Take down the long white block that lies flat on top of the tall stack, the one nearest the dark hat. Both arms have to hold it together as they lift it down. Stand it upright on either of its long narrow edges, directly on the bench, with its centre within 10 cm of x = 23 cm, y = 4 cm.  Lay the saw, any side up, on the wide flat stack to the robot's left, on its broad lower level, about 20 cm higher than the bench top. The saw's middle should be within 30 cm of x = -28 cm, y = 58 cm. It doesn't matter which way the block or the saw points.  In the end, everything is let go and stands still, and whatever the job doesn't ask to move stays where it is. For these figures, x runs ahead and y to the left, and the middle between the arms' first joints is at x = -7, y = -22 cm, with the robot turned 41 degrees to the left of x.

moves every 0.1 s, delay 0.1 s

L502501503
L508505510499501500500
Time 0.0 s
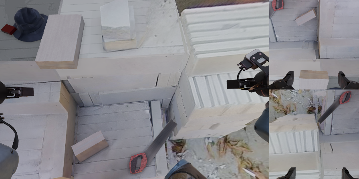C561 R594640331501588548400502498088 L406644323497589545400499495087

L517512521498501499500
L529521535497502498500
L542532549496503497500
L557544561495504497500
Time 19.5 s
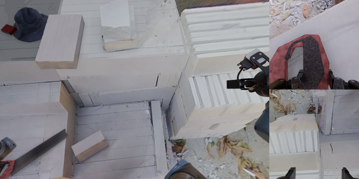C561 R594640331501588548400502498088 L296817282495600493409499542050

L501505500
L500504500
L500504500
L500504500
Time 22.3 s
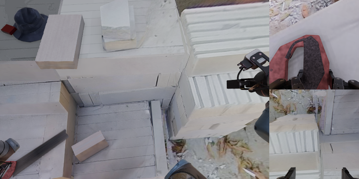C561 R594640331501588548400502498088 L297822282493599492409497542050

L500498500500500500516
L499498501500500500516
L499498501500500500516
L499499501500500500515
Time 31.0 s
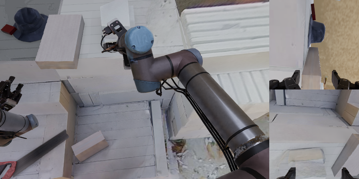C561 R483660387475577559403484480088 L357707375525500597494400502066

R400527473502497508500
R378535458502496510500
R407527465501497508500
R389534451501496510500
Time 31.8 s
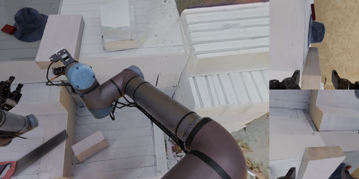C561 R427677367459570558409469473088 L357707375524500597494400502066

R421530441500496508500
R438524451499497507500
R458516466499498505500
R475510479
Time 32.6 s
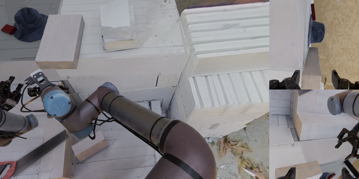C561 R407684351452567556413462470088 L357707375524500597494400502066

hold
hold
R498500504501502501500
R492500515502506504500
R483500531504512510500
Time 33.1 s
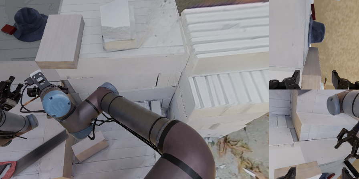C561 R406685351452567557413462470088 L357707375524500597494400502066

R474502548507519517500
R467504563509526524500
R465509573510531532500
R467515576511535540500
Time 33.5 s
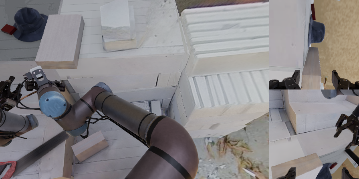C561 R400685361453558567414452480088 L357707375524500597494400502066

R473523573511537547500
R483531564511537553500
R495540553511536556500
R507547539511533557500
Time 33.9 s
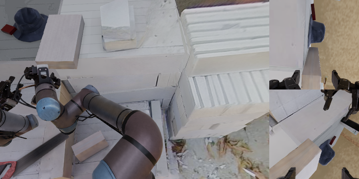C561 R393689380459534585434425498088 L357707375524500597494400502066

R517552526510529555500
R524552515509524551500
R525548507507519543500
R522538502505513533500
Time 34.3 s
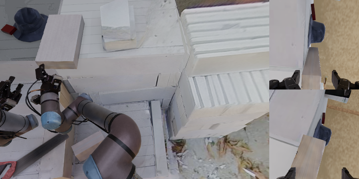C561 R395701387473510596474403503088 L357707375524500597494400502066

R516526500504508521500
R510516500502505512500
R506508500501503506500
R503504500500501503500
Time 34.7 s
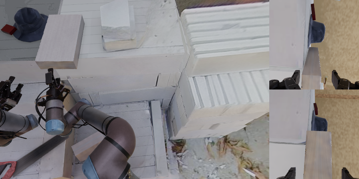C561 R399708388480501598496400500088 L357707375524500597494400502066

R501502500
hold
hold
hold
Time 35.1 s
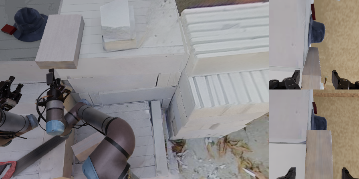C561 R400709388480500598498400500088 L357707375524500597494400502066

R498500506
R496498512
R494497517
R493495522
R492495523
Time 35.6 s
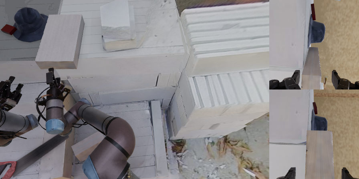C561 R399709390480501598498400500088 L357707375524500597494400502066

R494495519
R496496520
R498497520
R499498520
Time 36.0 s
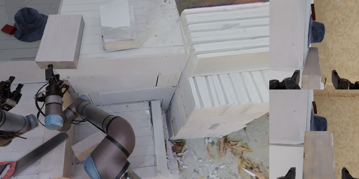C561 R397708394480501598498400500088 L357707375524500597494400502066

R500498520
R500499519
R500499518
R501499517
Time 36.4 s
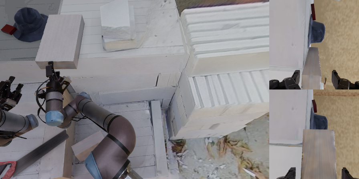C561 R397708399480501598498400500088 L357707375524500597494400502066

R501499515
R501498513
R501498512
R500498511
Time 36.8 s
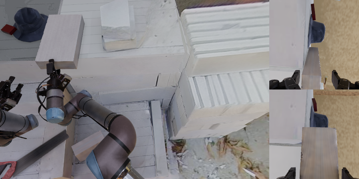C561 R397708402480501598498400501088 L357707375524500597494400502066

R500498510
R500499510
R501499509
R501499508
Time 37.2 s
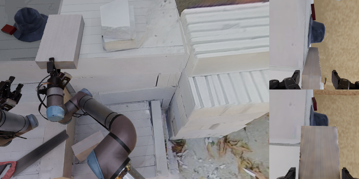C561 R397708404480501598498400501088 L357707375524500597494400502066

R501499508
R501498507
R501498506
R501498506
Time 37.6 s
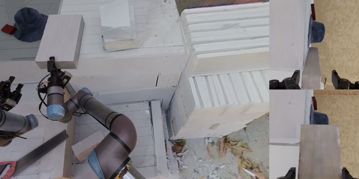C561 R397708406480501598498400501088 L357707375524500597494400502066

R500498506
R500499506
R500499505
R501499505
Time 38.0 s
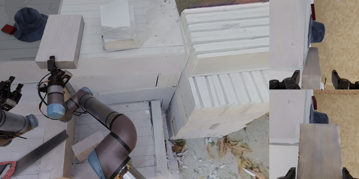C561 R397708407480501598498400501088 L357707375524500597494400502066

R501499505
R501498505
R501498505
R501498505
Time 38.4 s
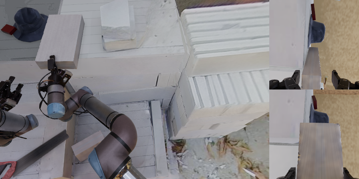C561 R397708408480501598498400501088 L357707375524500597494400502066

R501498505
R501499504
R500499503
R500499502
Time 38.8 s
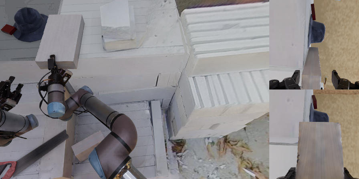C561 R397708409480501598498400501088 L357707375524500597494400502066

hold
hold
hold
hold
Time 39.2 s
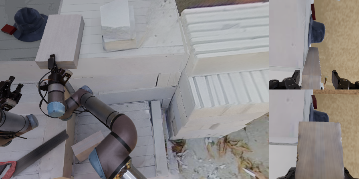C561 R397708409480501598498400500088 L357707375524500597494400502066

hold
R501500500500501500460
R500500500500501500460
R500500500500501500460
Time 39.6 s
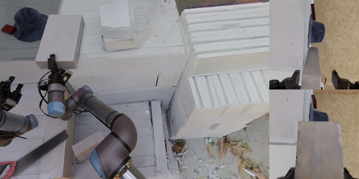C561 R397707410480501598498400500088 L357707375524500597494400502066

hold
R499500499500500500460
R500499499500500500460
R500499499500500500460
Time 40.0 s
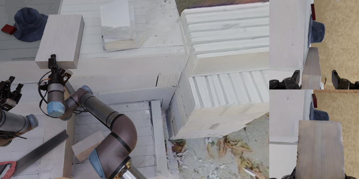C561 R397708410481501598498400500074 L357707375524500597494400502066

R500499499500500500460
hold
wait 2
R500500500
hold
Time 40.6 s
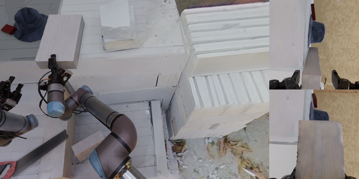C561 R397708410482501598498400500074 L357707375524500597494400502066

R501500499
R501500498
R501499499
R498498503
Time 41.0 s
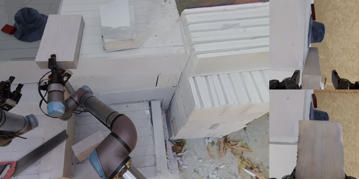C561 R397708410481501598498400500074 L357707375524500597494400502066

R498497504
R497497504
R500497500
R502497498
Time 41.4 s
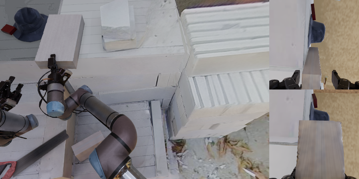C561 R397708410481501598498400501074 L357707375524500597494400502066

R503497497
R503497497
R499496502
R499496502
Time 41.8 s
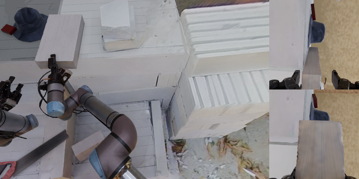C561 R397708410481501598498400501074 L357707375524500597494400502066

R499496502
R499496502
R500496502
R500496502
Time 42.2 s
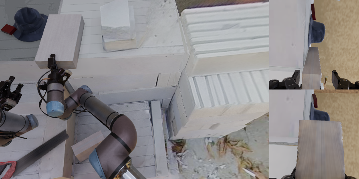C561 R397708410481501598497400501074 L357707375524500597494400502066

R500497501
R501497501
R501497501
R501496501
R501497501
R501496501
R501496501
R501496501
R501496501
R501496501
R501497501
R501497501
R501496501
R501495501 L499500500500500500522
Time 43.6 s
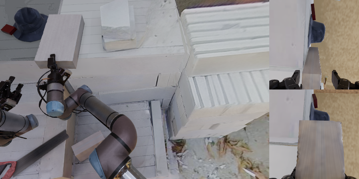C561 R396708410481501598497400501074 L357707375524500597494400502066

R501493501502500501490 L500500500500500500522
R502491501 L500500500500500500522
R502489501503500501490 L500500500500500500522
R502487501504500501490 L500500500500500500509
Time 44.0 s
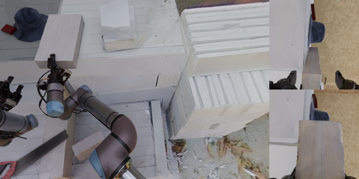C561 R396708410481501598497400501074 L357707375524500597494400502083

R502485501504500501490
R502484501504500501490
R503485501504500501490
R503485501504500501490
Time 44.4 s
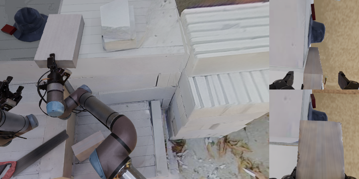C561 R396706410481499598497400498074 L357707375524500597494400502087

R503484501504500501490
R503483501504500501490
R503483500504500501490
R503485499503500502490
